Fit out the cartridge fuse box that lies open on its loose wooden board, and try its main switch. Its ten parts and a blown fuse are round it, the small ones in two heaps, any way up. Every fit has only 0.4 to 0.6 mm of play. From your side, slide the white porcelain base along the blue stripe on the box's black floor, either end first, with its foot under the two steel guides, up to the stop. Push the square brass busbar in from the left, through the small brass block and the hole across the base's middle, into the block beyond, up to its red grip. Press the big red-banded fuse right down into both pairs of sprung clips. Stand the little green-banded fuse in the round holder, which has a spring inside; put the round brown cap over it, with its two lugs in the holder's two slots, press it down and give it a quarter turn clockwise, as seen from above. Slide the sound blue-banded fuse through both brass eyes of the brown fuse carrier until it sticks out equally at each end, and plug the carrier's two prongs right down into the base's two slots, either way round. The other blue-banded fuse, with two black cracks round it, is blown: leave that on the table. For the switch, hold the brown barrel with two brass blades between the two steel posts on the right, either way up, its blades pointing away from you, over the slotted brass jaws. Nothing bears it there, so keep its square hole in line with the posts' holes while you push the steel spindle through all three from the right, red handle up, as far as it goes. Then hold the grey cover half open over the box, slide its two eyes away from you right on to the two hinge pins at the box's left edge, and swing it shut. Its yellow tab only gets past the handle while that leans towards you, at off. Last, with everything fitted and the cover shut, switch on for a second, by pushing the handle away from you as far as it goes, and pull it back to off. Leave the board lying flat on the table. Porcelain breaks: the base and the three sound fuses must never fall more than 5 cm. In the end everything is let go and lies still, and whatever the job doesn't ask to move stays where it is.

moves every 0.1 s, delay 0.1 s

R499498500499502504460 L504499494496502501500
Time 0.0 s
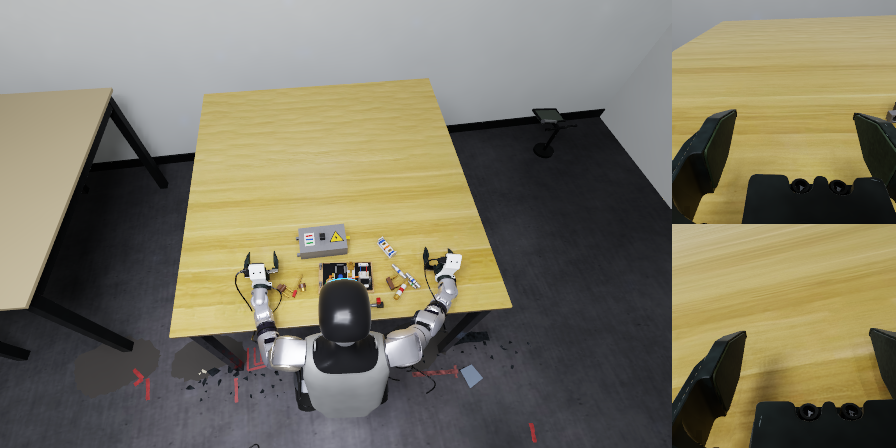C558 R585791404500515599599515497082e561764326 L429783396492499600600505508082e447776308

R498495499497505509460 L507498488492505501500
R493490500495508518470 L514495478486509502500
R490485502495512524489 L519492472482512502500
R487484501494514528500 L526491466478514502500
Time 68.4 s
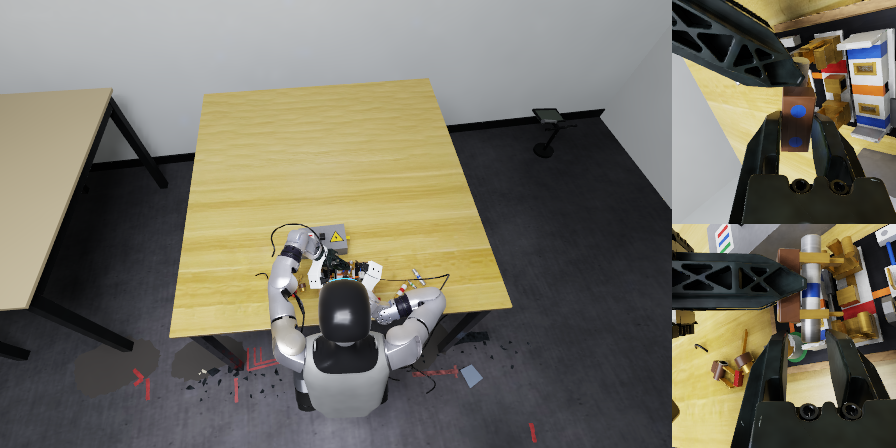C558 R502777369467561572580558488025e562747339 L503776378570571490434569528019e458734349

R503501501 L502498498
L502498498
L501498498
R503497496
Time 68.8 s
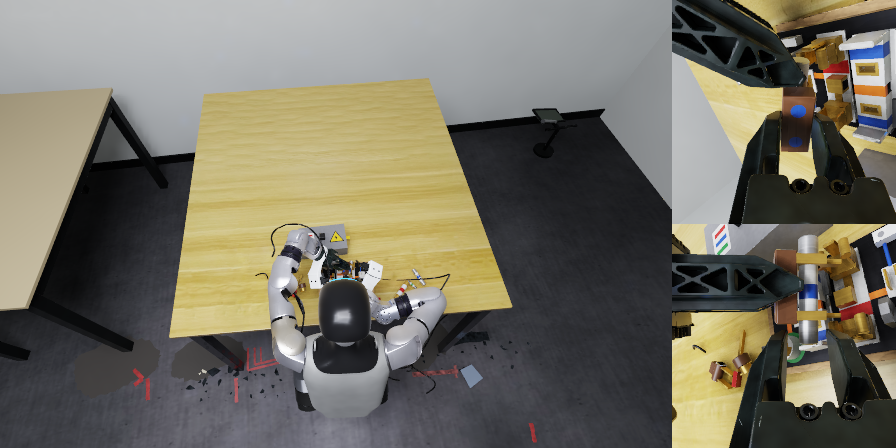C558 R503778370467562572581558487025e562747339 L504776378570570490434570528019e458734349

R504493491
R505488486
R506486484
R515491491502504499500
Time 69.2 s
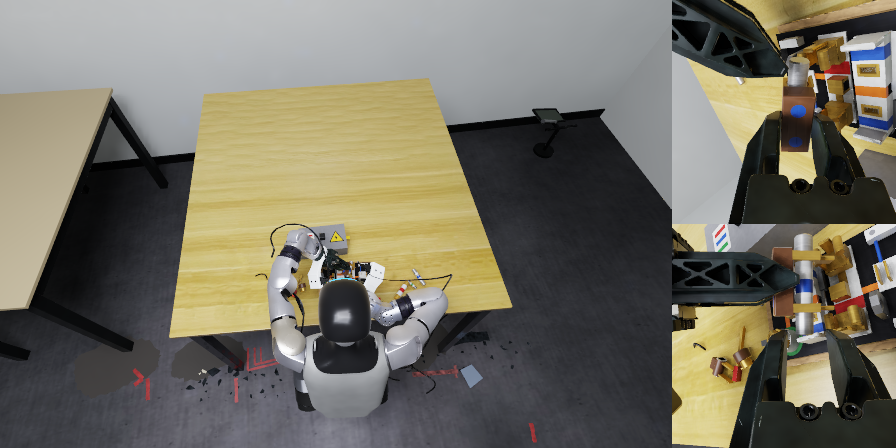C558 R504775367468562572581557486025e563746338 L504776377571570490434570528019e458734349

R524497499504509499500
R542503506507517497500
R556504510510523497500
R568504513513527496500
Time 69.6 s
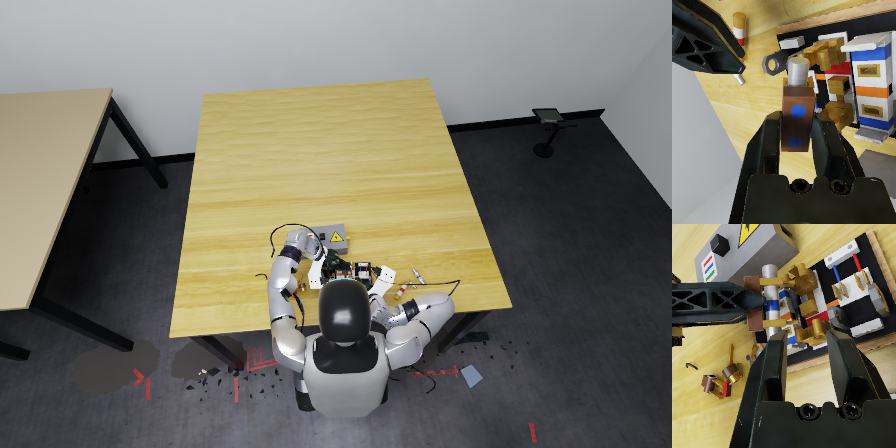C558 R515774367481559578580556478025e568746334 L504776377571570490434570528019e457734349

R573504514514529495500 Le499494500
R567504513513527495500 Le499493500
R559502512512524496500
R544500509509518498500
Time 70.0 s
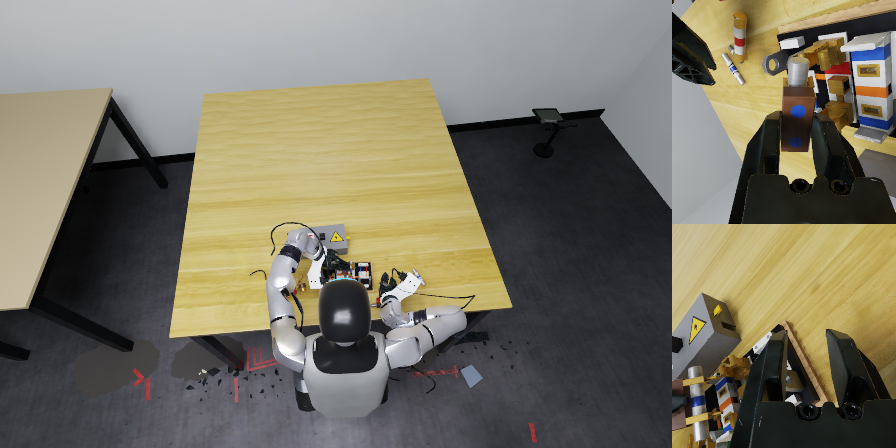C558 R539776372512547587572556460025e574747325 L503776377571570489434570528019e457733349

R535501506507514498500e504505487
R519501503504507499500e503506490
R509500501502503499500
R502498501
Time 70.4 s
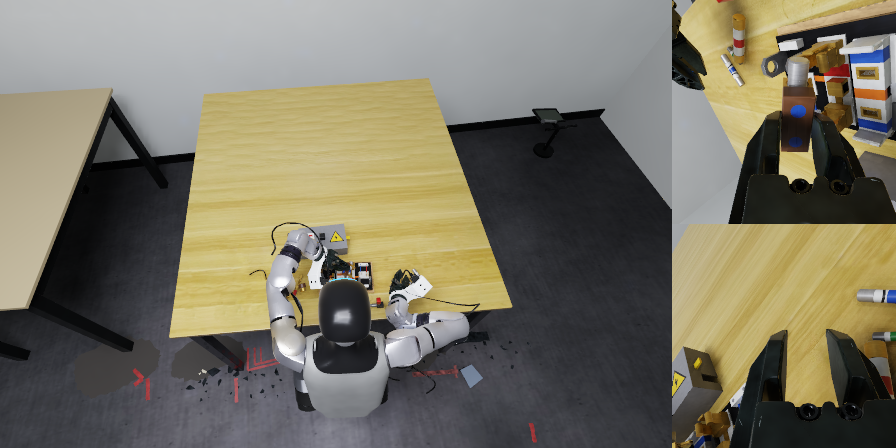C558 R549777375526540588567559454025e575748322 L503776377571570489434570527019e457733349

R502502499
R502503498
R502504498
R502503498 L500495501500498504490
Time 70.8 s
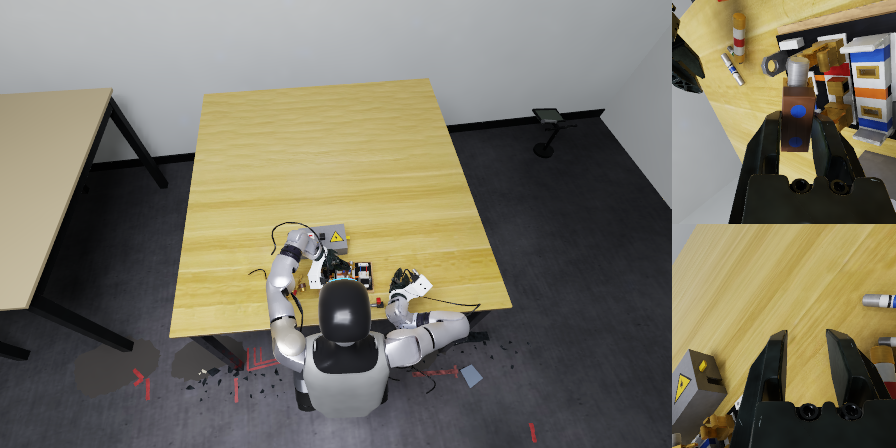C558 R549776375526539588567559454025e575748322 L503776377571570489434570527019e457732349

R501502499 L499491501500497509490
R501502499 L498489501499493515490
R501502499 L495491501499490521490
L496493500498489524490e506481500
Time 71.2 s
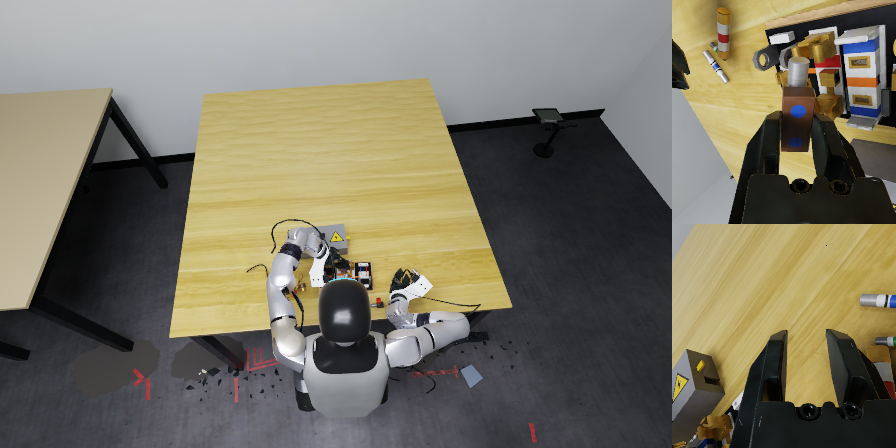C558 R550777375526540588567559454025e575748321 L502773378560580494423559525019e458730349

L492498501497487528490e512478500
Re501505494 L490507501496486530490
Re501506493 L488512501496485530490
R499498502 L489513502497486527490
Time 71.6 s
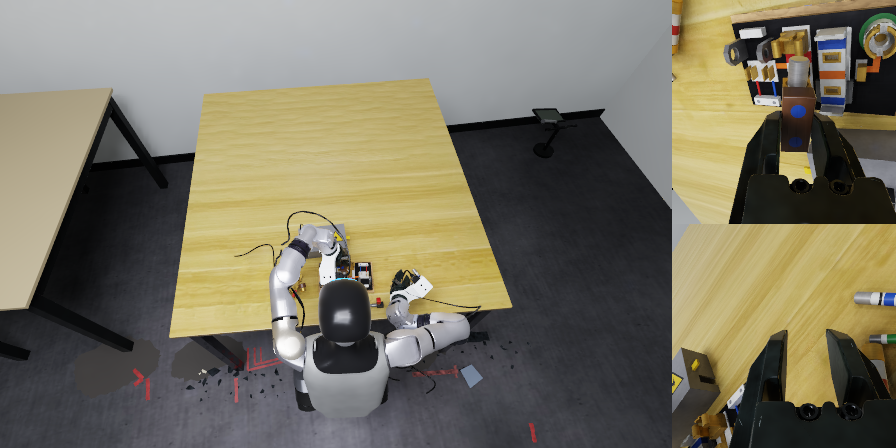C558 R550778374527541587567557453025e576748321 L501772378531595498406530512019e462724349

R497495503 L489512504499487524490
R498499500 L490512505500490518490
L492511505501492514490
L493514505501494508490
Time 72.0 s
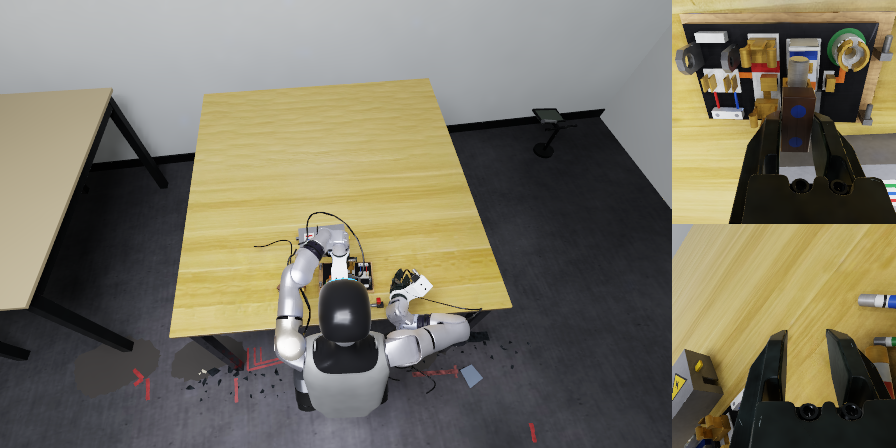C558 R550777375526540588567558454025e576749320 L499776378507600498400507502019e470725349

L496518503500497504490
L495513504
Re500504496 L496506503
Re500504496 L496502503
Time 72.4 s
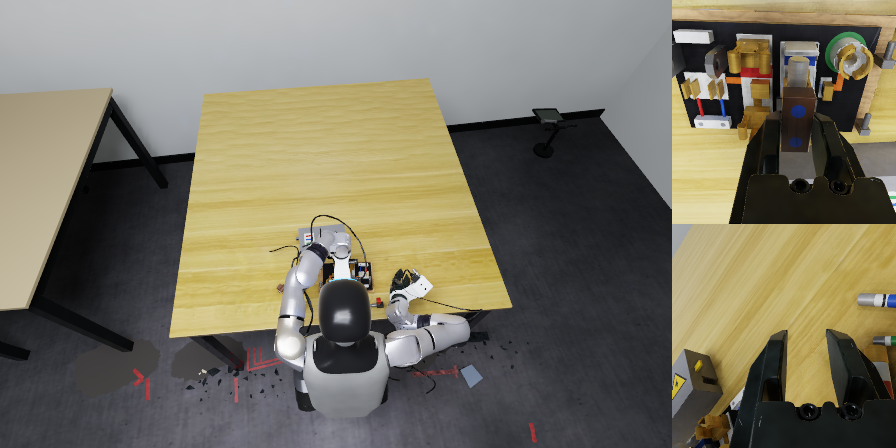C558 R550777375526540588567558454025e576749319 L499781379501600497400501497019e472728349

L497502502
L497501502
L496501502
L497501501
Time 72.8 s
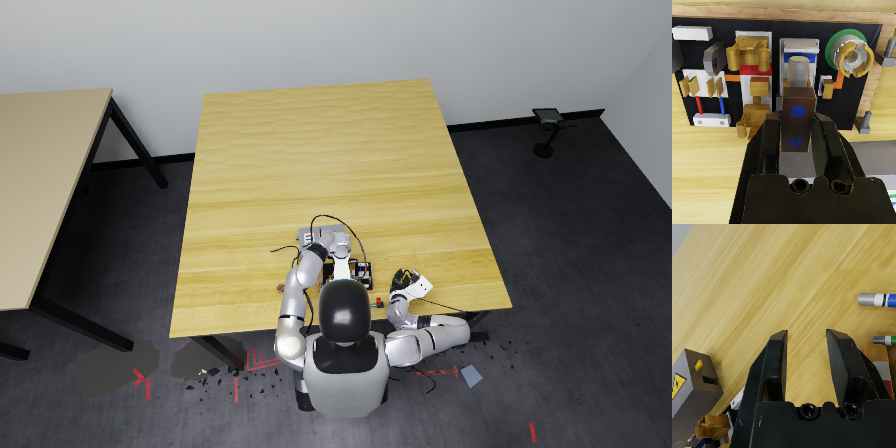C558 R550777375526540588567558454025e576750319 L499781379501600498400501497019e473728349

L497501501
hold
hold
hold
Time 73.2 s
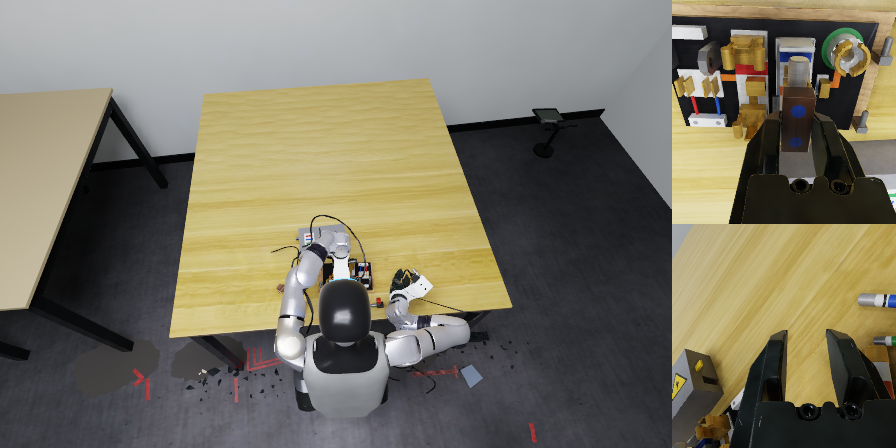C558 R550777375526540588567558454025e576750319 L498781379500600498400500497019e473728349

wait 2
Le502495499
hold
L503499499
L502500499
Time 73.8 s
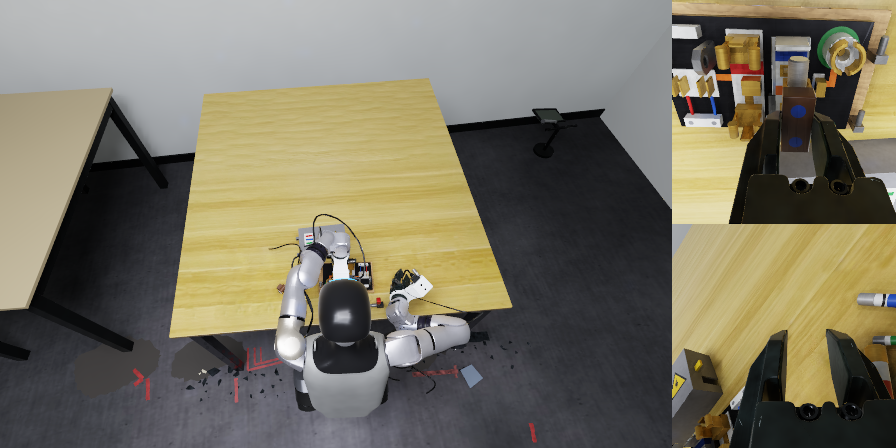C558 R550777375526540588567558454025e576750318 L497781379499600498400499497019e473727349

L502499499
hold
hold
hold
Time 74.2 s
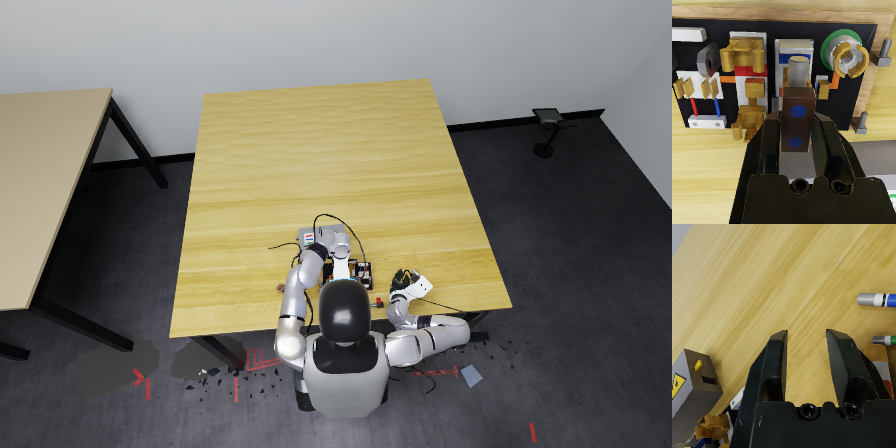C558 R550777375526540588567558454025e576750318 L498781379500600498400500497019e473727349

hold
hold
L495499503500497497490
L489498505501494495490
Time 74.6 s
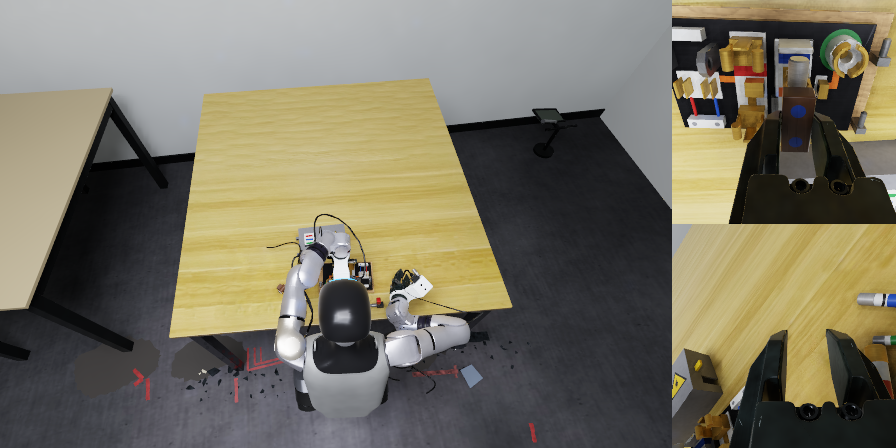C558 R550777375526540588567558454025e576750318 L498781379500600498400500497019e472727349

L485497507501492494490
L485498506501492495490
L487500505501492494490
L484501506501492493490
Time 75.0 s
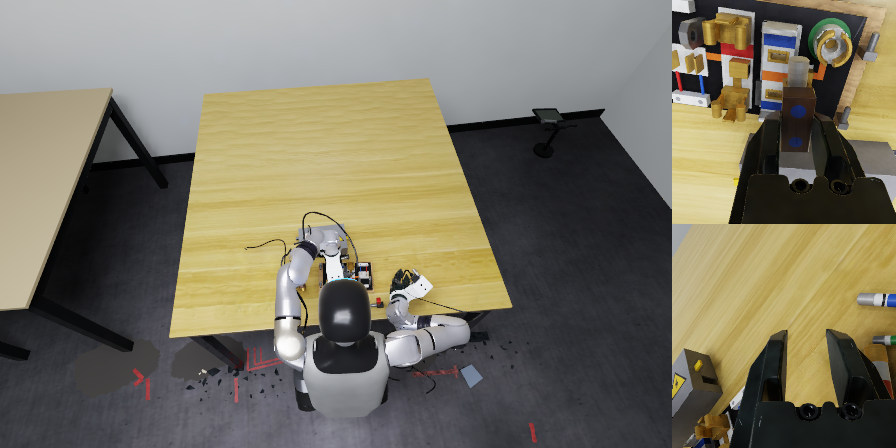C558 R550777375526540588567558454025e576750318 L492780381508600499401508486019e465724349

L486502506501493493490
L486503506501493493490
L490503503500495496490
L493506502500497497490
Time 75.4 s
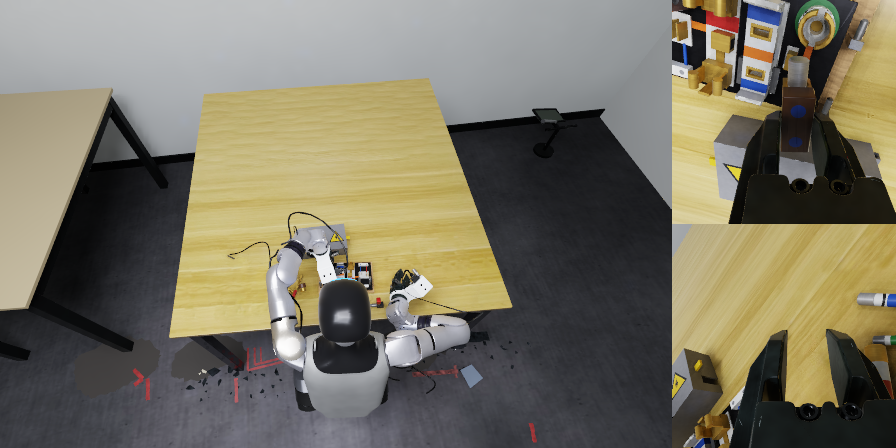C558 R550777375526540588567558454025e576750318 L487780384517599503404517476019e459723348

L495508502500497497490
L493508502500497497490
L496507501
L499508499
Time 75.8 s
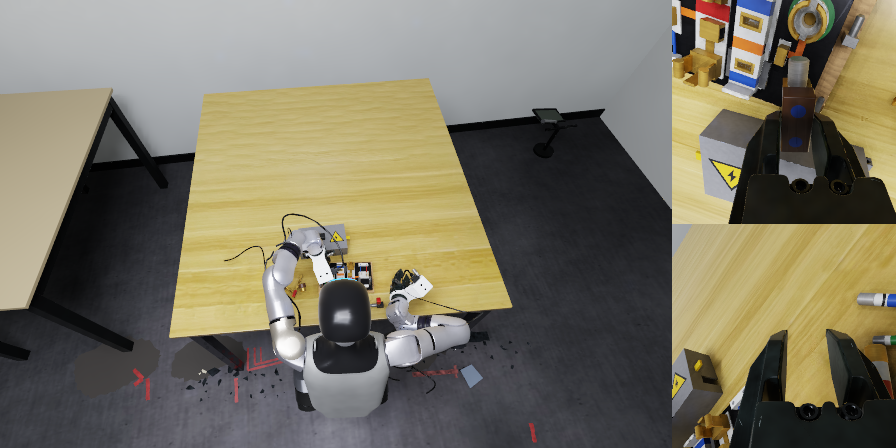C558 R550777375526540588567558454025e576750318 L484782384520598504406521472019e456724348

L500507499
L500506497
L501504496
L501503495
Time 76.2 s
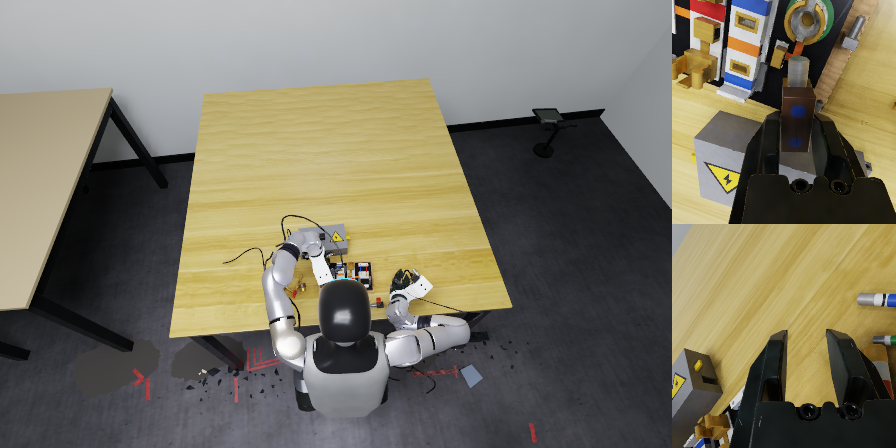C558 R550777375526540588567558454025e576750318 L484784384521598504406521472019e456725348

L501501496
L501501497
L501501497
L501501498
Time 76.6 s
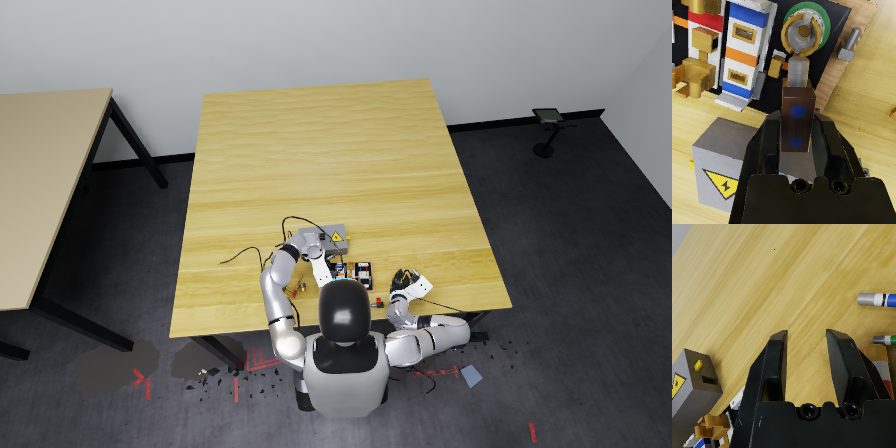C558 R550777375526540588567558454025e576750318 L484784383521598503406521472019e455724348

hold
hold
hold
hold
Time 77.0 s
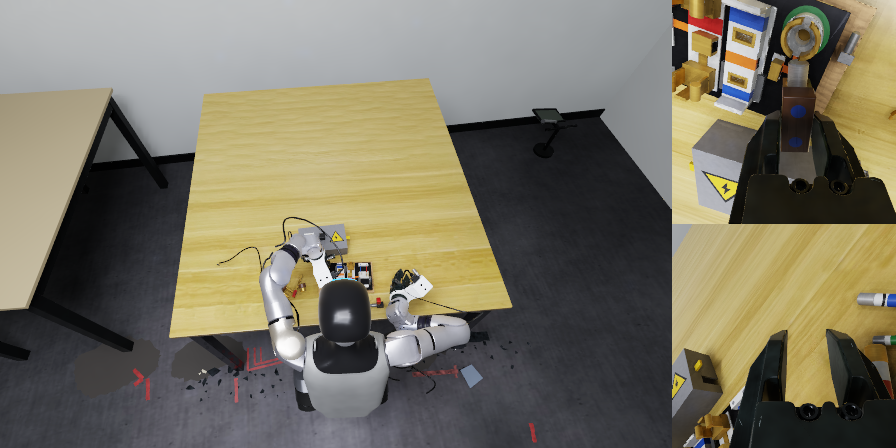C558 R550777375526540588567558454025e576750318 L484784382521598503406521472019e455724347

L501496502
L501493503
L501490503
L502488501
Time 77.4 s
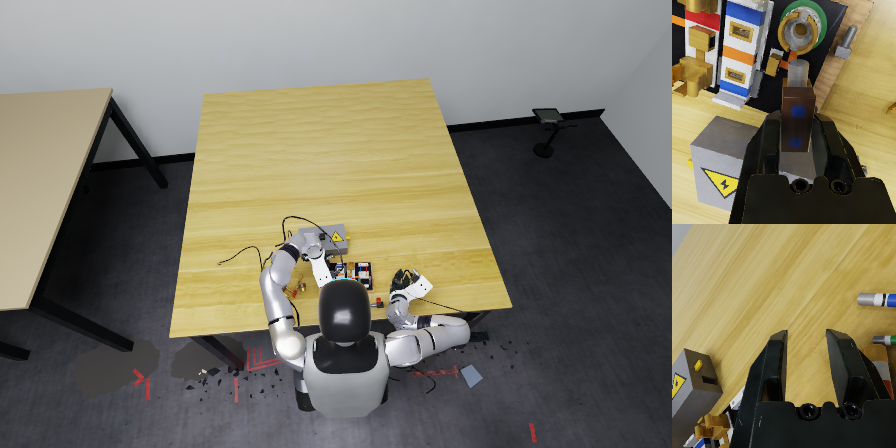C558 R550777375526540588567558454025e576750318 L484783383519598504406520472019e455724348

L507491499499502502490
L512494497499505505490
L517496495499507506490
L515496495499507506490
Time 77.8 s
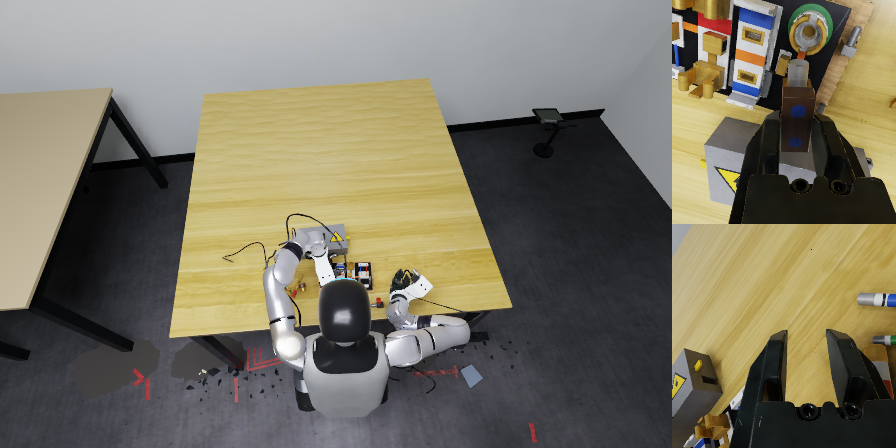C558 R550777375526540588567558454025e576750318 L487781382516599502404516476019e458723348

L514498496499507506490
L516499496499508505490
L514498497500507505490
L511498497500505504490
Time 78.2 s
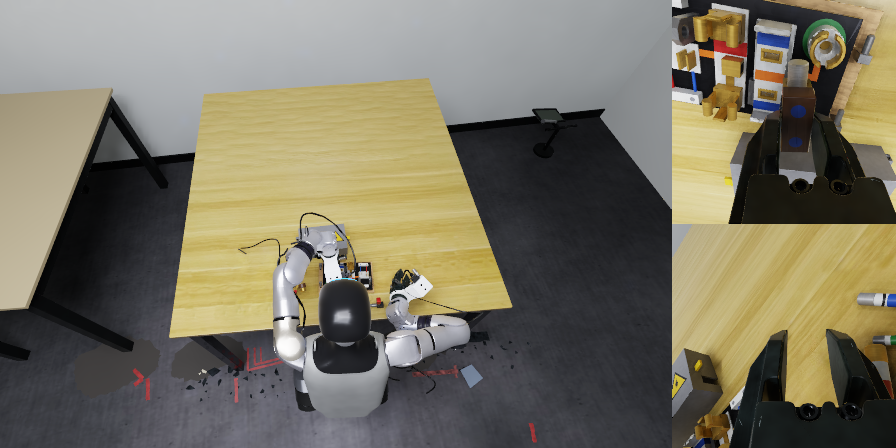C558 R550777375526540588567558454025e576750318 L492781381508600500401508486019e464723349

L509499497499504504490
L508500498499504503490
L508500499499503503490
L507502497499503503490
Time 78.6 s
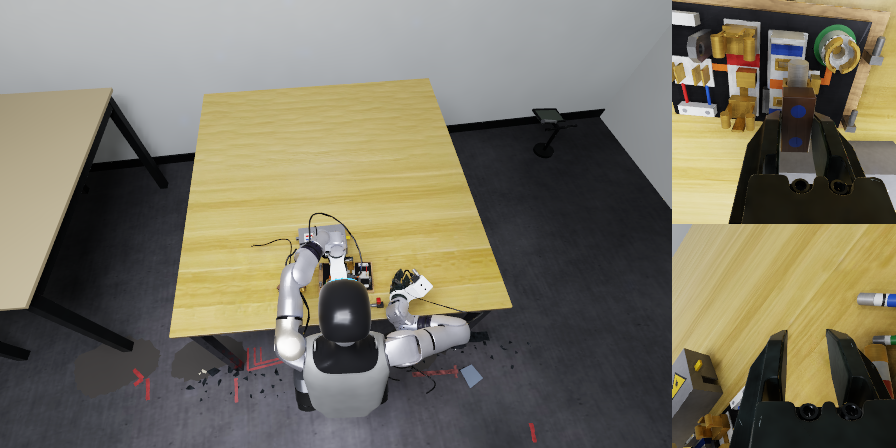C558 R550777375526540588567558454025e576750318 L496781380502600499400502492019e469725349

L506502498500503503490
L504502498
L502501499
hold
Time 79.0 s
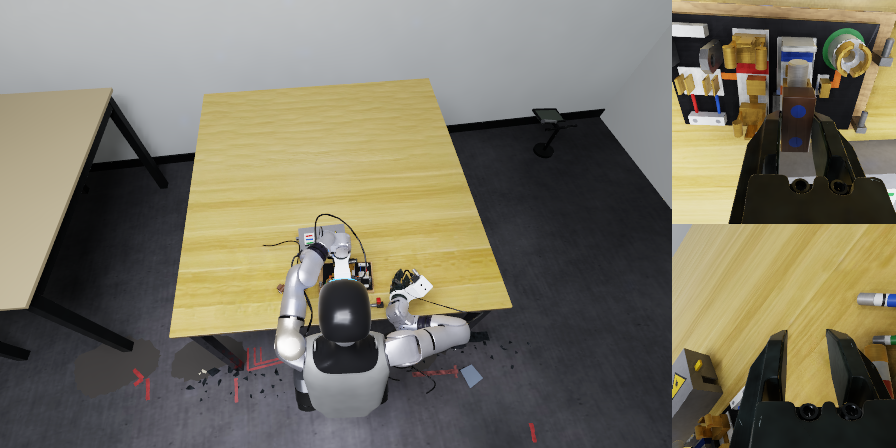C558 R550777375526540588567558454025e576750318 L498781379500600499400500495019e473726349

hold
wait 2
L499503499
L499504499499500500490
L499504499
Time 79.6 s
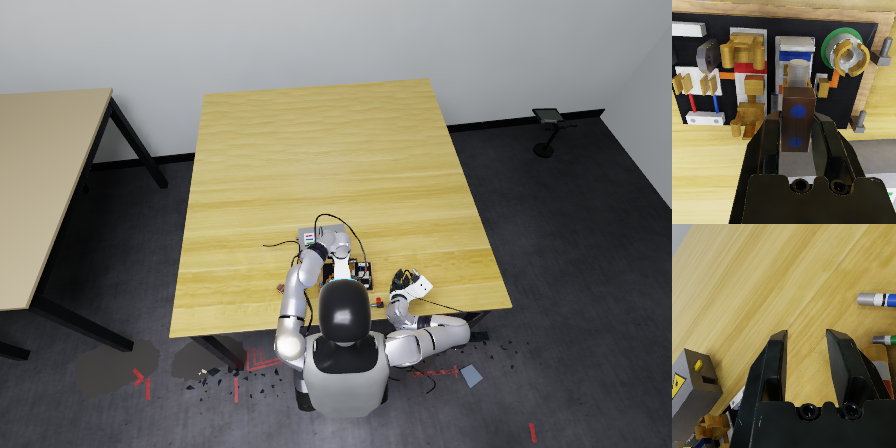C558 R550777375526540588567558454025e576750318 L498781379499600499400499495019e473726349

L499502500
hold
L500501500
L499502500
L499503500
L499504499
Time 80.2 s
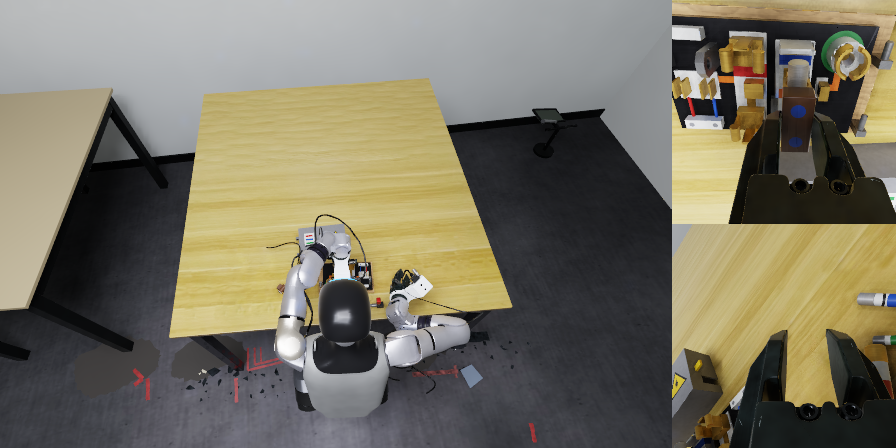C558 R550777375526540588567558454025e576750318 L498782379499600498400499495019e473727349

L498504499
L498504499
L499503500
L499504501
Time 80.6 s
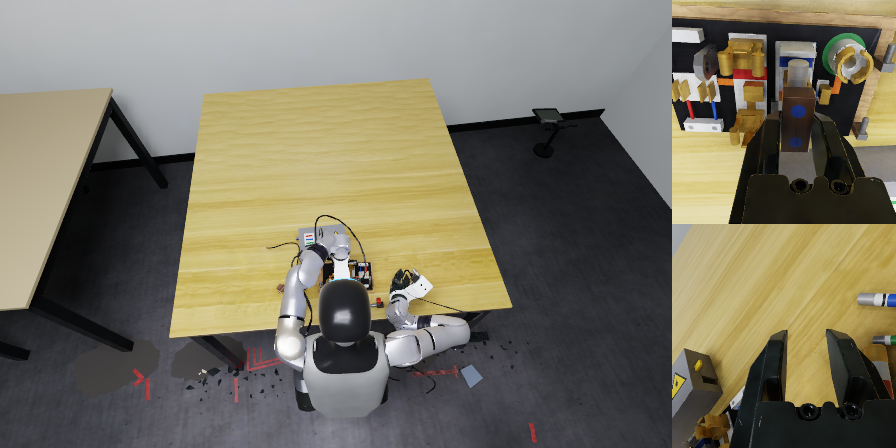C558 R550777375526540588567558454025e576750318 L498783379500600498400499496019e473727349

L499504501
L498502501
hold
hold
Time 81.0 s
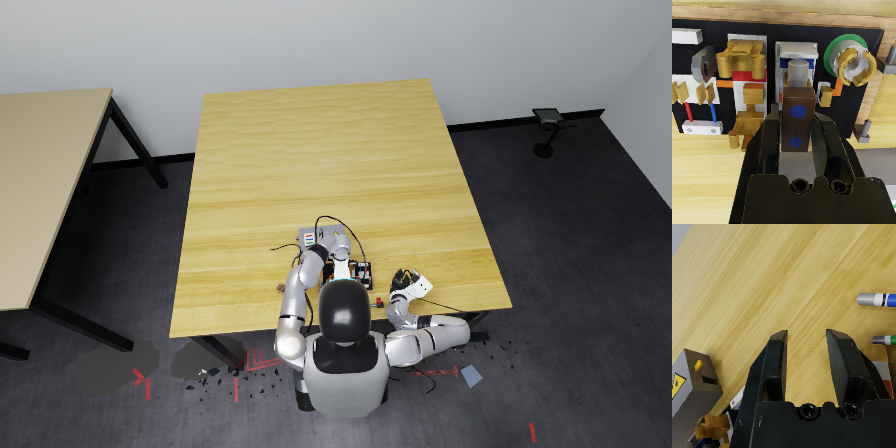C558 R550777375526540588567558454025e576750318 L498784379499600498400499496019e473728349

hold
hold
L499502500
L499503500
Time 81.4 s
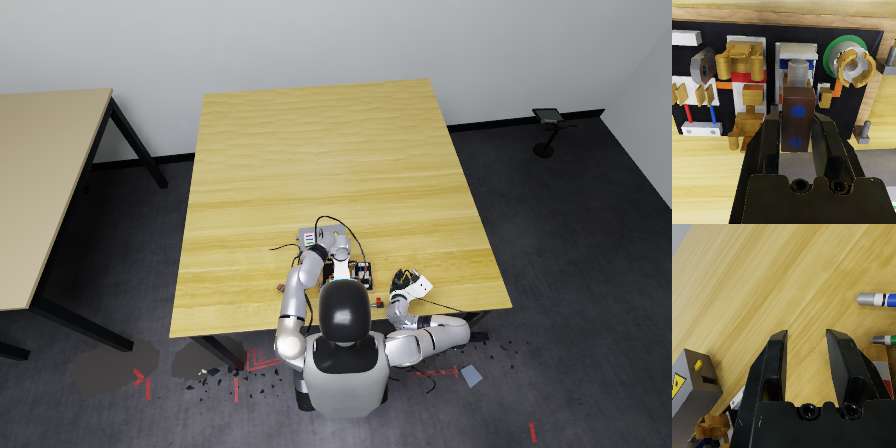C558 R550777375526540588567558454025e576750318 L498784379500600498400499496019e473728349

L500504500499501500490
L499504500
L499504500
L499504499
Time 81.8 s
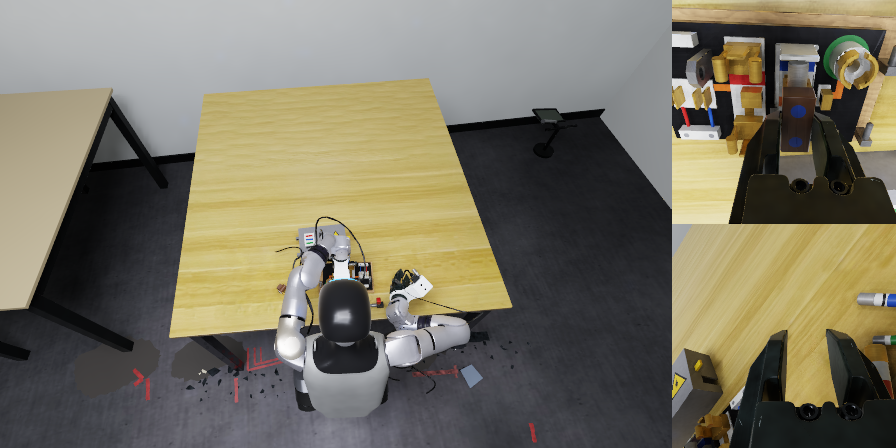C558 R550777375526540588567558454025e576750318 L498785379499600498400499496019e474729349

L499504499
L499503499
L499503499
L499503499
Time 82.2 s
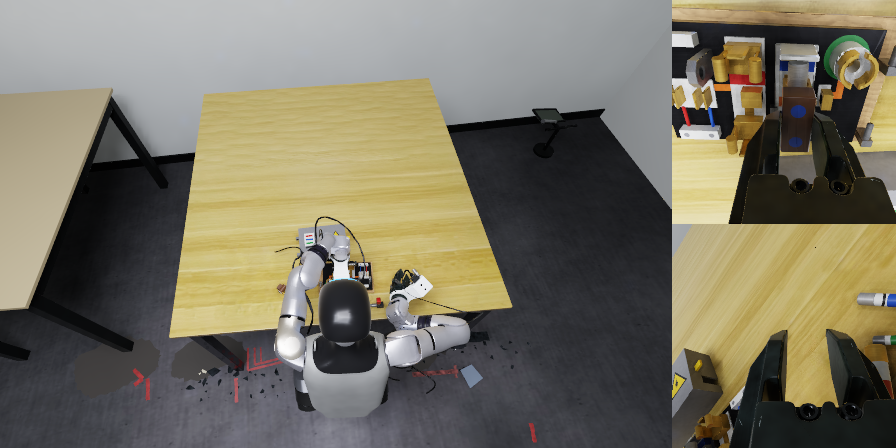C558 R550777375526540588567558454025e576750318 L498785379500600498400500497019e473729349

L499503499
L499503499
L500503499
L500503499
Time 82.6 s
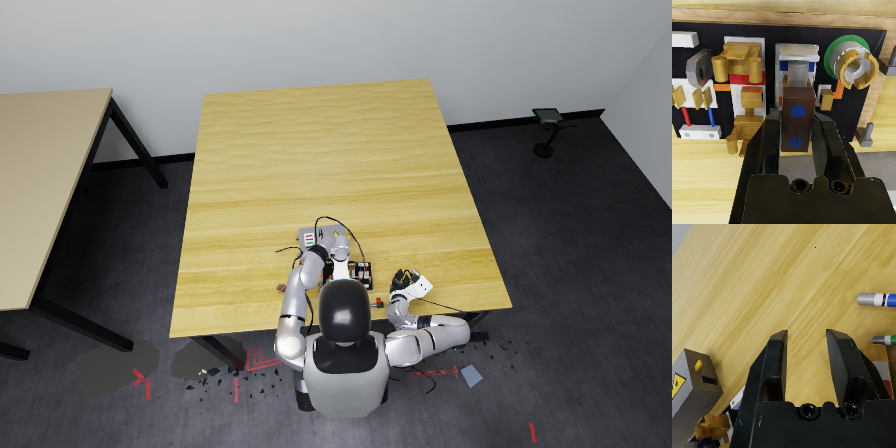C558 R550777375526540588567558454025e576750318 L498785379500600498400500497019e473729349

L499503499
L499503499
L500503499
L499503499
L499503499
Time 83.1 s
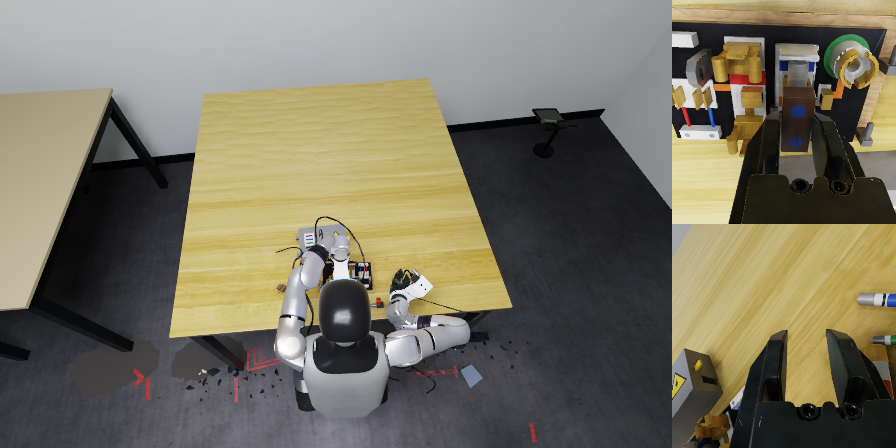C558 R550777375526540588567558454025e576750318 L498785379500600498400500497019e474729349

L499503498
L500503499
L499503499
L499503499
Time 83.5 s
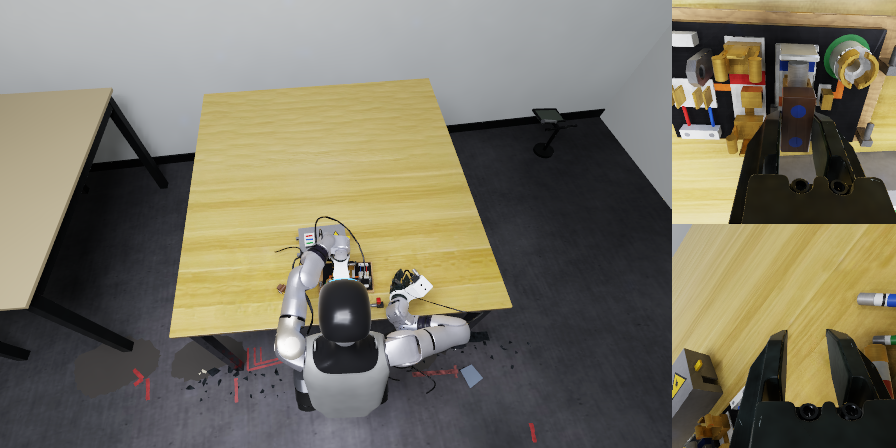C558 R550777375526540588567558454025e576750318 L498785379500600498400500497019e473729349

L500503498
L499503498
R502501499499496497500 L500501499
R504503498499491495500 L500500500500501500490
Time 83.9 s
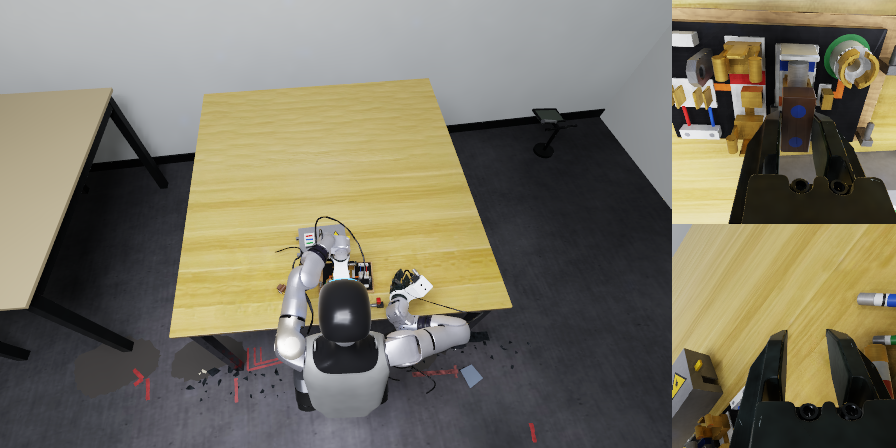C558 R550777375526540588567558454025e576750318 L498785379500600498400500497019e474729349

R506507495497484492500 L500500500500501500515
R508511493496479489500 L500500500500500500515
R509513492495474487500 L500493500500500500511
R510515490495472486500 L501486500
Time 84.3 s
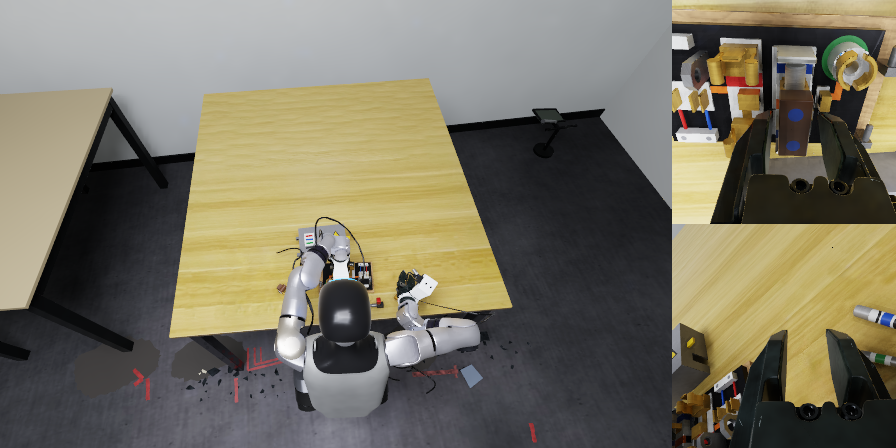C558 R552778374512538592581549469025e580741314 L497786379499600498400499497032e474729349

R511517490494471486500 L503479500
R513518489494472485500 L504476499
R516517490494472484500 L504480499500496496491
R516517489494472484500 L502485498499491494491
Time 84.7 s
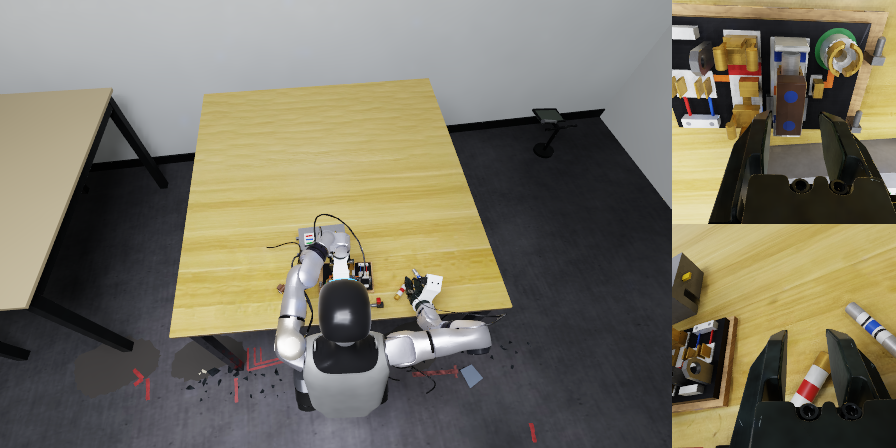C558 R555781371485542590594533500025e581729310 L497780379498600498400498496031e472726349

R519517489494472483500 L499491495499483492494
R519515489496472483500 L498493493498477489500
R520514489496471482500 L493496490498473488500
R520513490496471482500 L492498488497471487500
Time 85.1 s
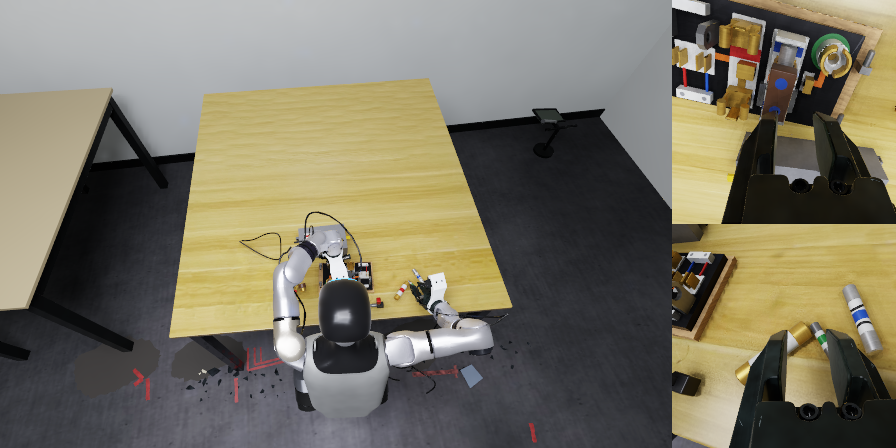C558 R559786367465549580594520529025e581726309 L494777379506600498403505478024e464720348

R520512492497475484500 L489498488498469488500
R519509494498478486500 L490500487497469487500
R516506496499485488500 L489501487498469487500
R515503498499489490500 L488501487497469487500
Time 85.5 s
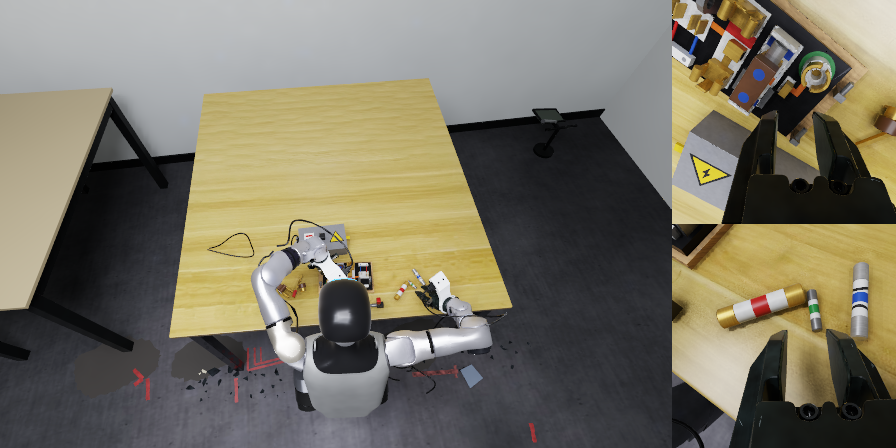C558 R564791363449559562580506560025e581728310 L487778375522597503423519439024e450715343

R511501499500495494500 L487501488498469488500
R509500501500499497500 L487501488498469488500
R507498502 L485502488498469488500
R506498503 L486503488497470487500
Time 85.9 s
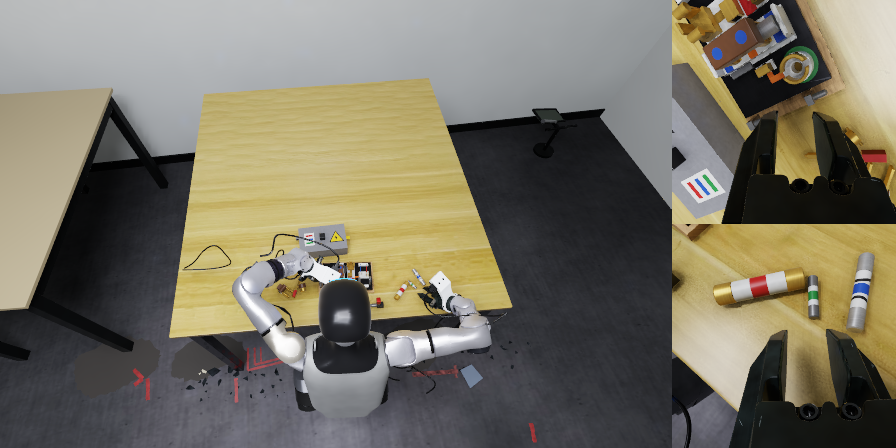C558 R566792362447563557574503567025e581729311 L480779371533594513458527414024e439713337

R507498503 L486503488497470487500
R507498503 L486504487497469487500
R506498503 L486504487498469487500
R503498502 L486505487497470487500
